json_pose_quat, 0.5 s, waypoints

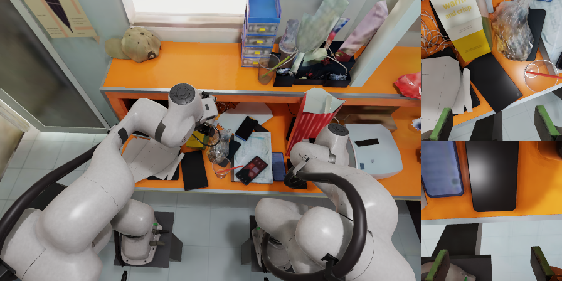R 233 -444 137, -12 0 -99, 0 -100 0, 91. L 328 47 346, 26 -4 -97, -38 -92 -6, 91. Camera -162 -32 1156, 48 2 -87, 4 -100 -1
{"right": {"position": [0.233, -0.444, 0.137], "rotation": [0.001, -0.998, -0.001, 0.062], "gripper": 0.091}, "left": {"position": [0.328, 0.047, 0.346], "rotation": [0.006, -0.972, 0.196, -0.131], "gripper": 0.091}}

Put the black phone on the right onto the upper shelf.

{"right": {"position": [0.230, -0.454, 0.028], "rotation": [-0.002, -0.997, -0.005, 0.079]}, "left": {"position": [0.324, -0.129, 0.328], "rotation": [-0.006, -0.956, 0.291, -0.044]}}
